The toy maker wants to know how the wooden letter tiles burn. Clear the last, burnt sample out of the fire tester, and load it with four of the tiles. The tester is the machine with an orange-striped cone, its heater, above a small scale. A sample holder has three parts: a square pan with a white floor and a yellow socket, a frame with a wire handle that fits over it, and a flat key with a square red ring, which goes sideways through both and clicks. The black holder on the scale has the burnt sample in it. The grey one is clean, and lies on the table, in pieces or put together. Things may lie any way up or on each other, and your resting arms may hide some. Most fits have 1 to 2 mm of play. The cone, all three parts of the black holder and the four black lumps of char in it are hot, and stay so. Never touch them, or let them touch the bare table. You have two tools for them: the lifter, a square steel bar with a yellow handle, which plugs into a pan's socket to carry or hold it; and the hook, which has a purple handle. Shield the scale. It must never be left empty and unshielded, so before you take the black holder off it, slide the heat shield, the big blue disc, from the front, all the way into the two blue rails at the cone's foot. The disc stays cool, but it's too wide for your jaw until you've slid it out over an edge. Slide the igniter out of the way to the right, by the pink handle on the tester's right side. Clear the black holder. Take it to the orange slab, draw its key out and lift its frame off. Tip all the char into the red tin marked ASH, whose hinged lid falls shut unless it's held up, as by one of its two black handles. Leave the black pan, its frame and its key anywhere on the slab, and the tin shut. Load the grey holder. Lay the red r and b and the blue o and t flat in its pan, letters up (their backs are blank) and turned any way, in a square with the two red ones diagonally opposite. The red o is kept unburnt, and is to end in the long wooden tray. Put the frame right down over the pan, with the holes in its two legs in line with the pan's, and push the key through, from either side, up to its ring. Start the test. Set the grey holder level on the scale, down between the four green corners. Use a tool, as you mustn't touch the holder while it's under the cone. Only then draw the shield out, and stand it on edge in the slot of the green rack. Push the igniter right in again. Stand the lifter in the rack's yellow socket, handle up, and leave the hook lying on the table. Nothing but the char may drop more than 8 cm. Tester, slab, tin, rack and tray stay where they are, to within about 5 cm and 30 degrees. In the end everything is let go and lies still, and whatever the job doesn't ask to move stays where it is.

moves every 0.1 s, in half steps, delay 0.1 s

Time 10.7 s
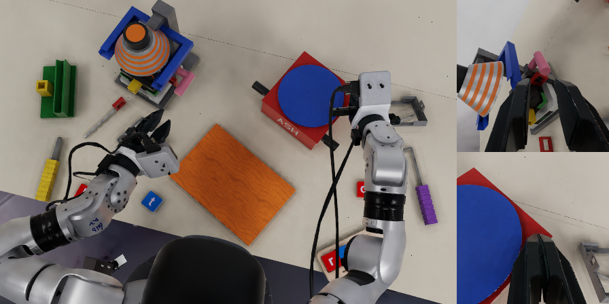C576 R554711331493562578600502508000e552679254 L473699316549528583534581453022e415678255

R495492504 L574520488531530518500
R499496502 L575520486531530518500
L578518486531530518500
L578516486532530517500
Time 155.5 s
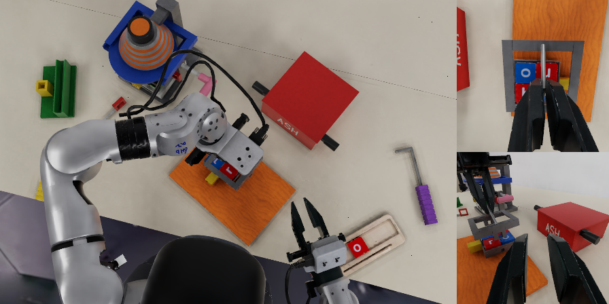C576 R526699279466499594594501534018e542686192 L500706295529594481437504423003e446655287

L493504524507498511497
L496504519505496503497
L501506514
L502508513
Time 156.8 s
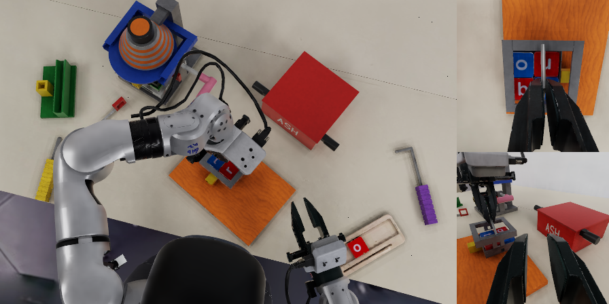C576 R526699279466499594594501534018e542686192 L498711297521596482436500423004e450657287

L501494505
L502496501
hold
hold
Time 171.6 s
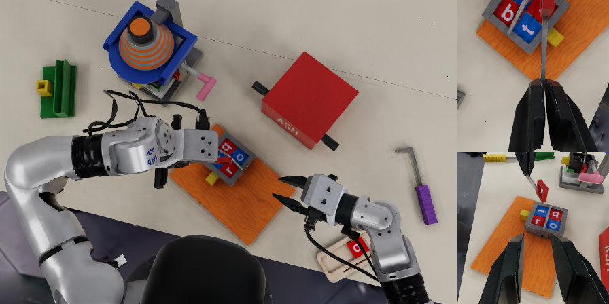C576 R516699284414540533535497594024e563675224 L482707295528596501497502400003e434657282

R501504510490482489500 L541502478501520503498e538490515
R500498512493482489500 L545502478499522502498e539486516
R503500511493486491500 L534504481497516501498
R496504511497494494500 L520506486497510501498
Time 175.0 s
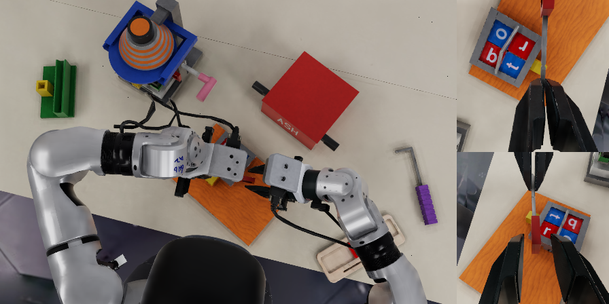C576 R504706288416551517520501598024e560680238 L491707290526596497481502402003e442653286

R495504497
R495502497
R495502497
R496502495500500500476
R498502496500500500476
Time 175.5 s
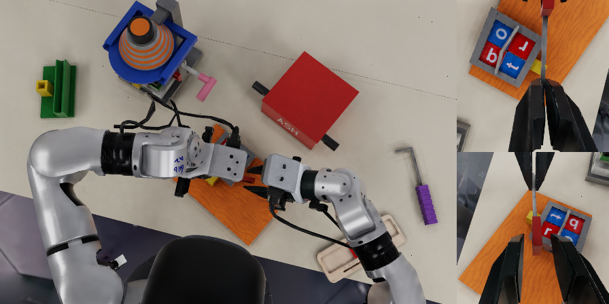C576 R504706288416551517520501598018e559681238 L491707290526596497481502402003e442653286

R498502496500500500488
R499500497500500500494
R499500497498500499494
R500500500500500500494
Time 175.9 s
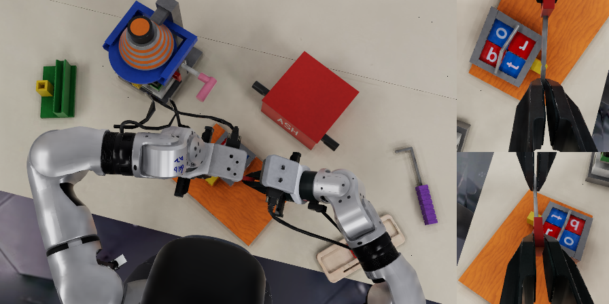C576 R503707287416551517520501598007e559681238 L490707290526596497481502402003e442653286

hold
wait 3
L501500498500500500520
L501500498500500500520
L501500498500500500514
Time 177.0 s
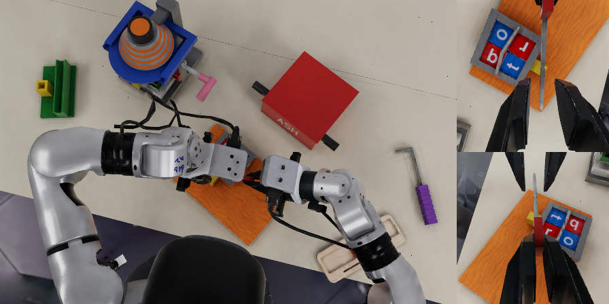C576 R503706287416551517520500598007e559681238 L491707290527596497481502402022e442653286

L498484499
L498470499
L498474499
L498488499
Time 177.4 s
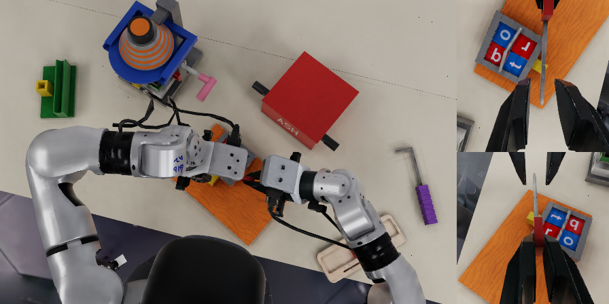C576 R503706287416551517520500598007e559681238 L491704290527596498481503402022e442652286

hold
hold
hold
R524512486500514500494 L500502500504498486516
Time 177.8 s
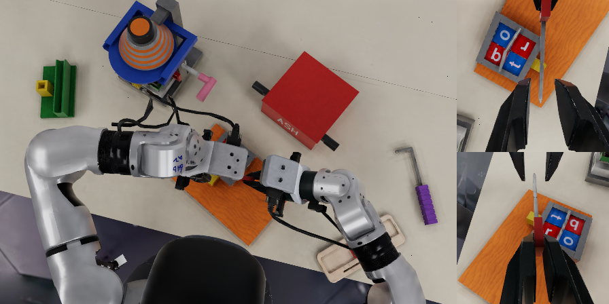C576 R503706287416551517520500598006e560681237 L491703290526596497481503402022e441651285

R548524473499528502495 L498506499506496474516
R545516475502524501495 L502506497506496474508
R539502481507526504495 L509502496507496472500
R548508477507530504494 L509504496508494467500
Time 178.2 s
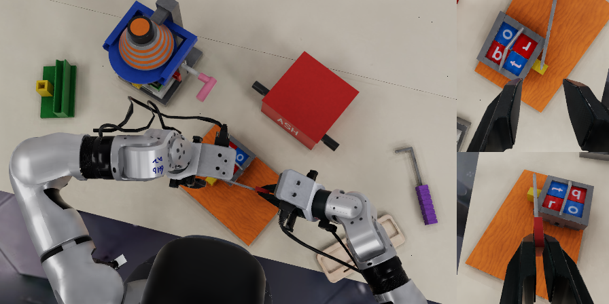C576 R511712283420553528534503594006e562680228 L490704290537593501485507401037e435654283

R543508479503526502495 L505504496505494473500
R542504483508526502495 L510500494505490473500
R552510479508532502494 L509500496504484470500
R543512479503526502494 L505502496503486476500
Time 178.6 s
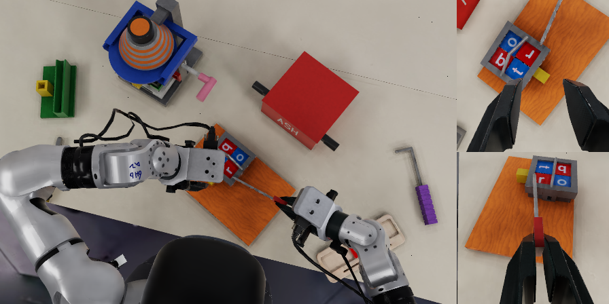C576 R520716278426552542551503586006e562677217 L490705290552585506494511401037e428658279

R530510497506520501494 L506500497505484475500
R522522502504520500494 L508502495504478474500
R508534502502514501494 L503506495500470472500
R493534508501506498494 L506502497500466472500
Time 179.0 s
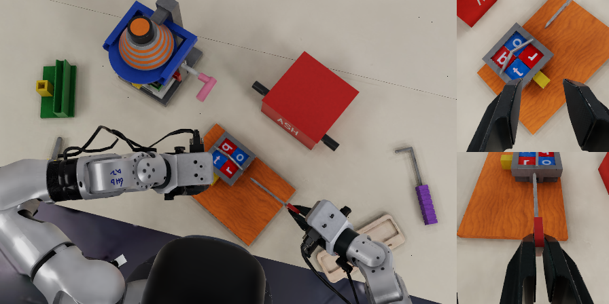C576 R525719277432550554563502578006e561676211 L490707290562577516509513401037e422661274

R490522506 L504502498500464477500
R495516497 L503504495498462480500
R500510493 L503504495497460485500
R499506495 L501506494495460488500
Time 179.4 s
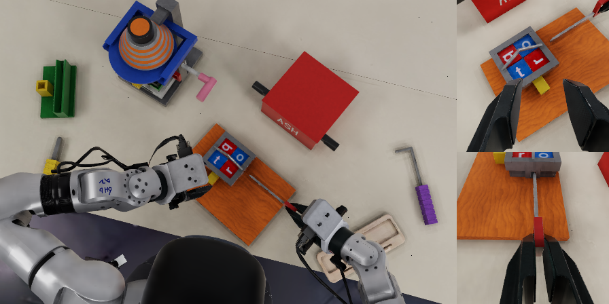C576 R524722278433550555564501577006e560679211 L490707290566569531533511406037e419664270

R498504496 L501506494493460491500
R498502496 L498508492490458494500
R498502496 L496510491488458497500
L494514490488458500500
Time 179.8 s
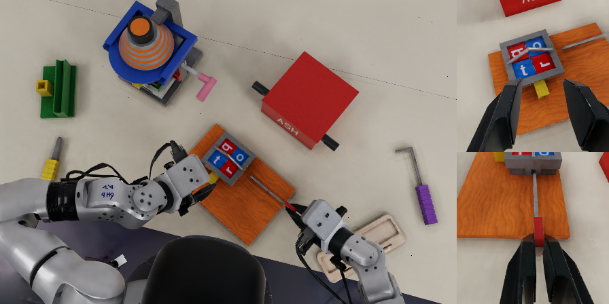C576 R524722278433550555564501577007e560679211 L490707291560566545556506417037e420669270

L493518489487458502500
L493520489486458504500
L493524489489472503500
L494528490492486502500
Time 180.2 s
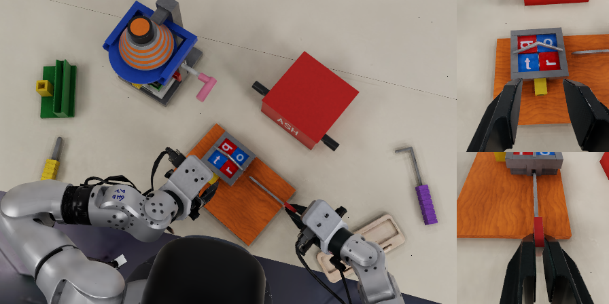C576 R524723278433550555564501577007e560679211 L490709291548568555574502433037e424675271

L492528493496494502500
L498524496
L499522495
L500522493500498500500
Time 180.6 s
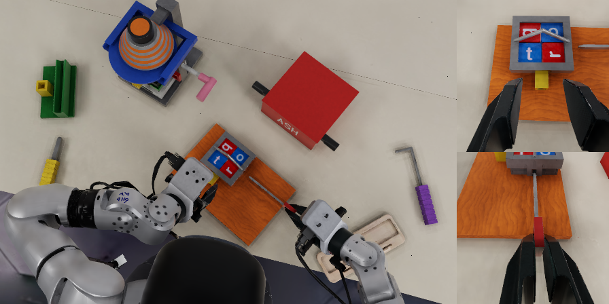C576 R524723278433550555564501577007e560679211 L489713291544571556577501437037e425678270

L500520493
L500514493
L499508495
L501506491
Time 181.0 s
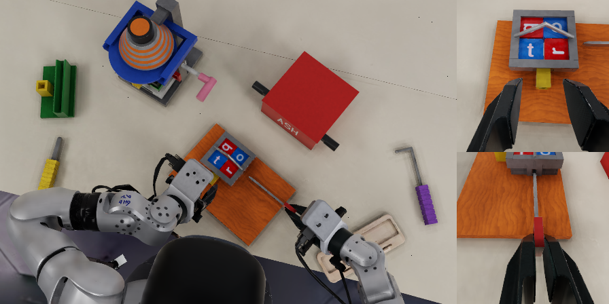C576 R524723278433550555564501577007e560679211 L489715291543570557578502438037e425679269

L501506491
L501504491
L501504491
L501502494
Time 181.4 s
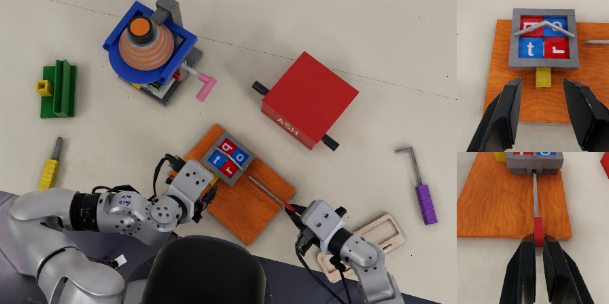C576 R524723278433550555564501577007e560679211 L489716291543570556578502438037e425680269

L501502494
hold
hold
hold
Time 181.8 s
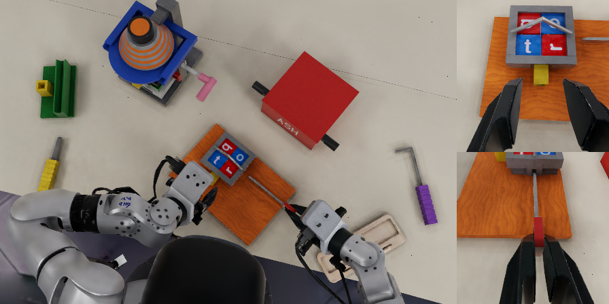C576 R524723278433550555564501577007e560679211 L489716290544571556578501437037e425680269

hold
L502510504
L505520508
L506526510
L505524512
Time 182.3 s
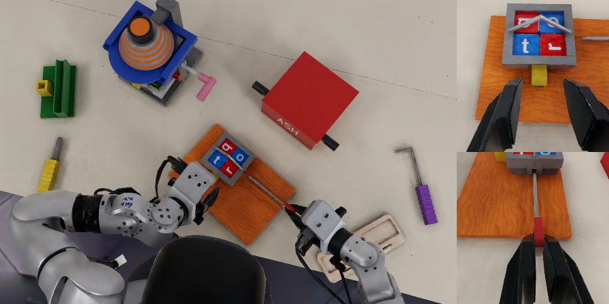C576 R524723278433550555564501577007e560679211 L490718290544570556578501437037e425681268

L503520511
L500512507
L500512504
L501514505
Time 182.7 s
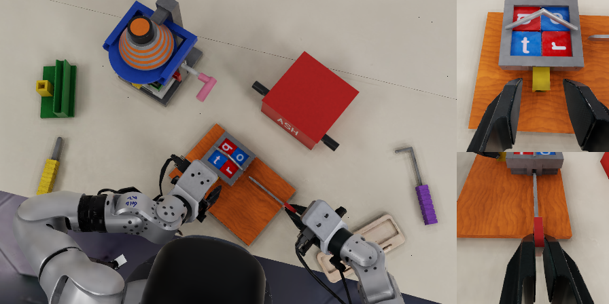C576 R524723278433550555564501577007e560679211 L491721292544570556578501437037e426682268

L503516506
L502514508
L500510504
L499506502
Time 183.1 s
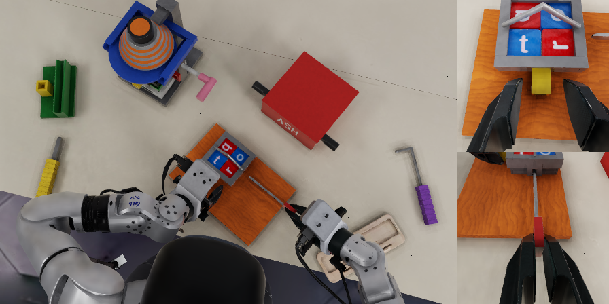C576 R524723278433550555564501577007e560679211 L491723292544570556578501437037e427683268

L499502502497500501469
L499500502497500501469
L499500502497500501483
L499500502500500500492
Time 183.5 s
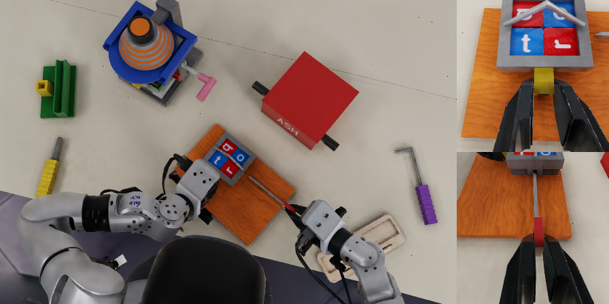C576 R524723278433550555564501577007e560679211 L491723293544571556578501437015e427683268

L499500502500500500492
L499500502500500500492
hold
hold
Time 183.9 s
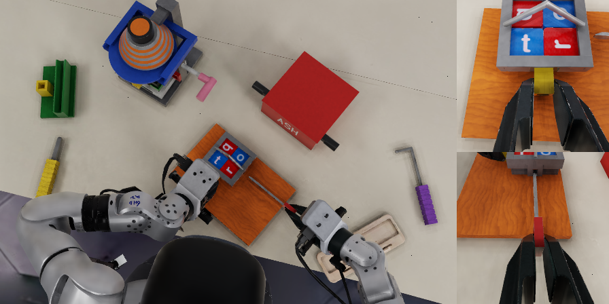C576 R524723278433550555564501577007e560679211 L491723293544571556578501437015e427683268

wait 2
R498504503498500499494
R496508507497500498494
R491506511
R489504510
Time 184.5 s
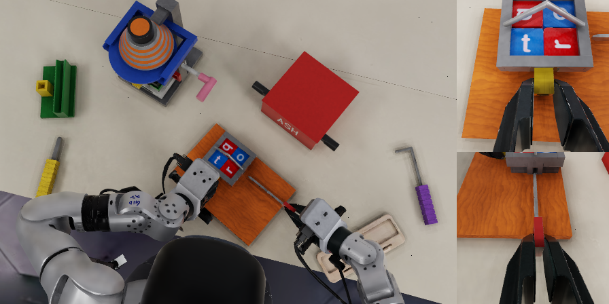C576 R523723278434552554564502577007e560679212 L491723293544571556578501437015e427683268

R491500507
R494498503
R496498502
R496498502
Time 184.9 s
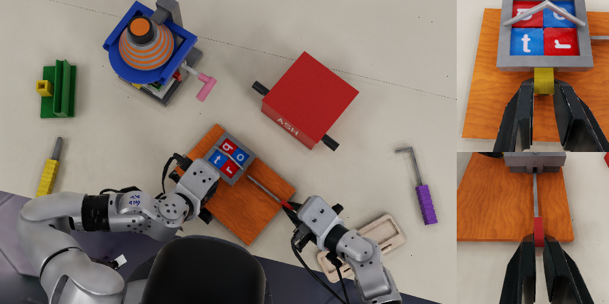C576 R522724279434552554564502577007e560680213 L491723293544571556578501437015e427683268

R498498503
R498498503
hold
hold
hold
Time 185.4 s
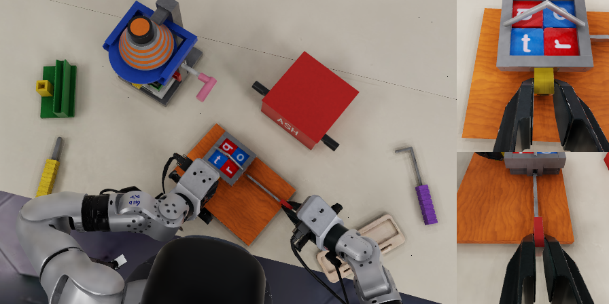C576 R522724279434552554564502577007e560681213 L491723293544571556578501437016e427683268

R495500504
R493500508
R490500508
R489500507
R486500508
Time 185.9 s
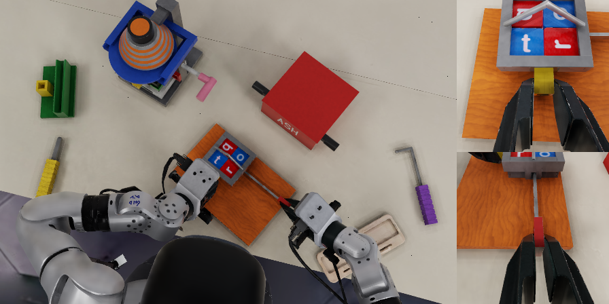C576 R521723281434552554564502577007e560681214 L491723293544571556578501437016e427683268

R486500508
R490500506
R495500501
hold
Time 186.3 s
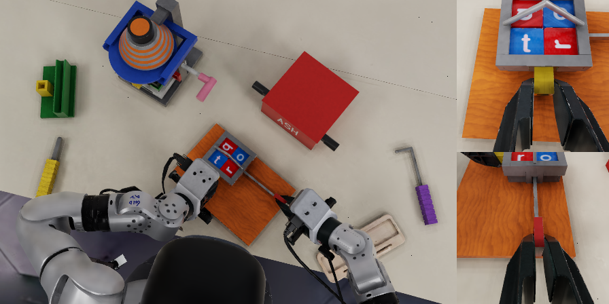C576 R519724282434552554564502577007e559683216 L491723293544571556578501437016e427683268

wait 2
R486498508
R474498520
R467500525
R466500526
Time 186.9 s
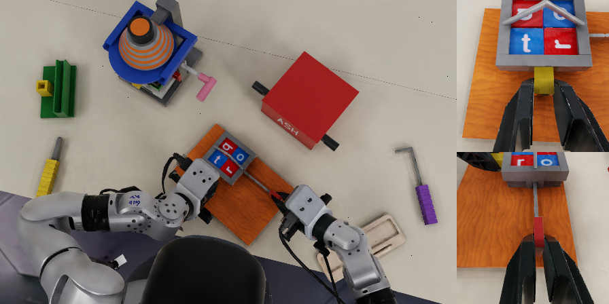C576 R517724284434552554564502577007e559684218 L491723293544571556578501437016e427683268

R466500526
R467500525
R476500516
R479498513 L506500494
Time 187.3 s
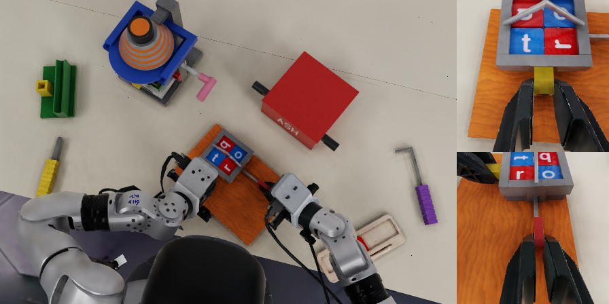C576 R511724289434552554564502577007e557688223 L490723294542570557579503439016e427683268

R479498513 L511500490
R476498514 L510500492
R482496510 L503500495
R487498511 L494500506
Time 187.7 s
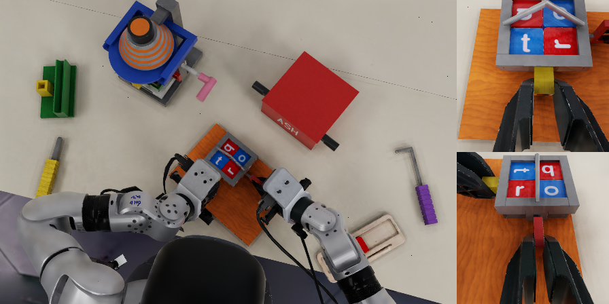C576 R508724291434552554564502577006e556690226 L492723292545571555577500436016e427683268

R487498511 L494500506
R489498510 L495500504
R490498508 L495500504
R489496510 L498500503
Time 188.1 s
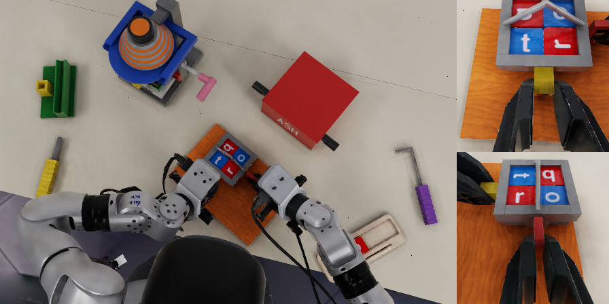C576 R506724292434552554564502577006e555691228 L492723292544571555577501437016e427683268

R490496508
R494496506
R498498503
R498496503
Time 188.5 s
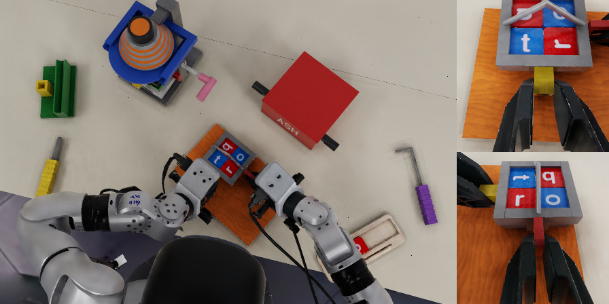C576 R505724293434553554564502577006e554691229 L491723293544571556578501437016e427683268

R498496503
R498496503
R496496502
R497496501
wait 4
R499498502502500501517
R499498502502500501517
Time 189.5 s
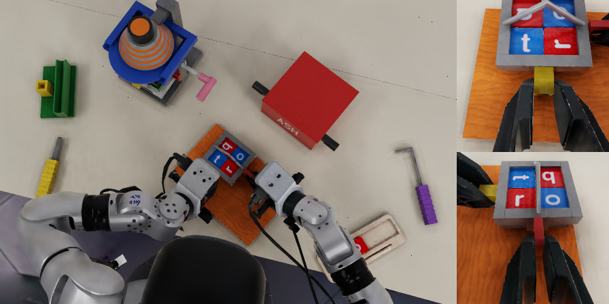C576 R505724293434552554564502577008e554691229 L491723293544571556578501437016e427683268

R500500500500500500512
R504506498
R504506498
R503504499
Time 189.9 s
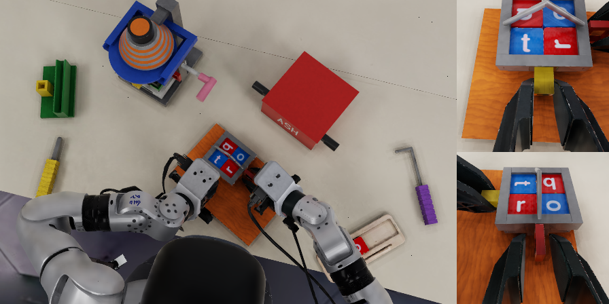C576 R505723294433551554564502577022e554691229 L491724293544571556578501437016e427683268

R503504499
R511496493
R519488488
R523482481
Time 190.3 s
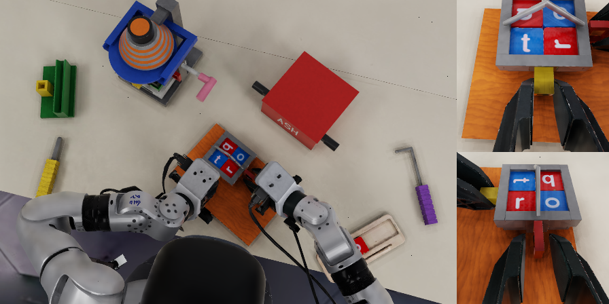C576 R506723293434552554564501577022e555691228 L491724293544571556578501437016e427683268

R520478482
R512484488
R503490495
R499496497
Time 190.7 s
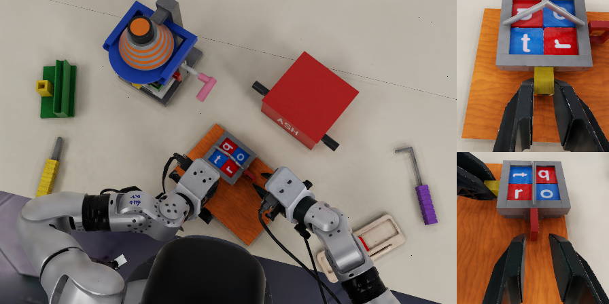C576 R510721291435553554564500577022e557688225 L491724293544571556578501437016e427683268

hold
hold
R512478488 L491482504
R527456479 L483464506500496500490
R549460480499508502518 L460466516501492498490
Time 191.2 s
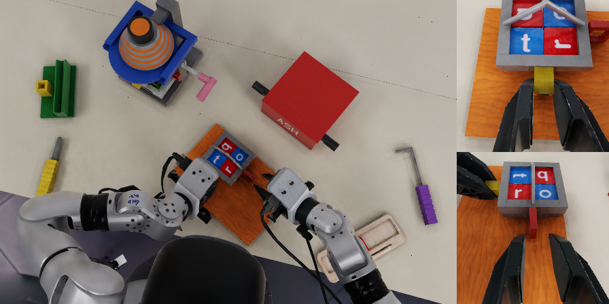C576 R511719289435553554564501577022e558686224 L490722293543571555578502437016e426682268

R562472485499516502518 L444478525501488498490
R569482494501518503510 L432490532501484498490
R577486499502520501500 L437490532500484496490
R585492501500522500500 L434490533501484494490
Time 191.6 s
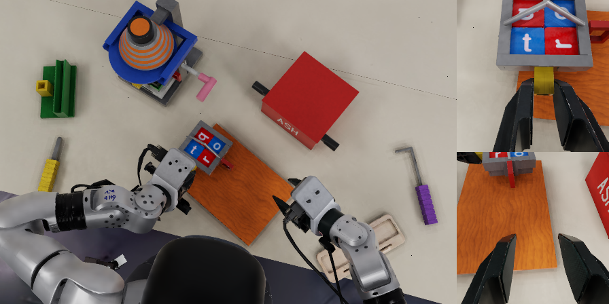C576 R522715286439554558570503571039e561680217 L479720297538572558582503443016e419674265

R586494500499524497500 L433490535503484495490
R588494501501524498500 L434490538505484496490
R589494499501524498500 L432488541505484496490
R589496499499524497500 L430490540504484498490
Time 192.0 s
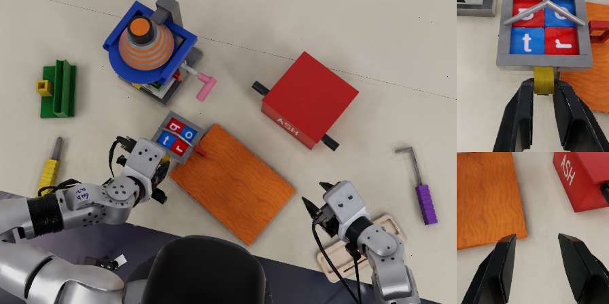C576 R536715285447555565579503561039e561676212 L466719302533572561587501451016e413666260

R589496499499524497500 L447502534504488498490
R592496498499524497500 L465514524504490498490
R591498495498524499500 L473522519504492498490
R592498494497524498500 L480520514504496500490
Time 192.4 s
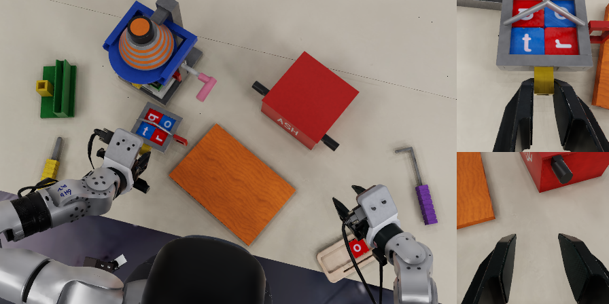C576 R550715284457556571586503551039e561674209 L458721306530571563590500457016e412663258

R595498493498524496500 L487518511
R595500493498524496500 L492516509
R595500493498526496500 L491514507
R596498491498526496500 L491512507
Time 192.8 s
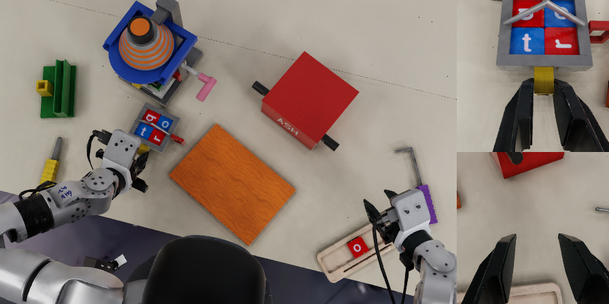C576 R564715283466558575592503539039e562674210 L457724307531571564590499457016e412665258

R595500489498524496500 L491508507
R594500490498524496500 L492506505
R588502489496522495500 L492502505
R576506485493520496500 L494500506
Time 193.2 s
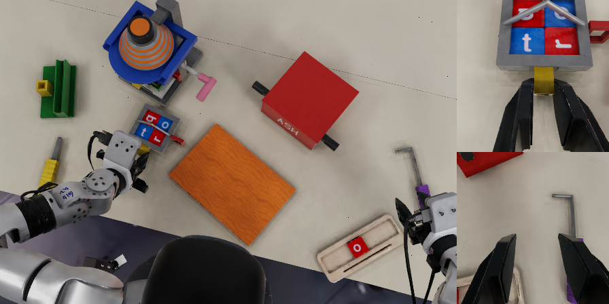C576 R579715283477557579596503526039e562674213 L457726307530571564590500457016e412666258

R565504485495516497500 L492500505
R547504488495512497500 L492500505
R532514493495508497500 L495500504
R520522498497506498500 L496500502
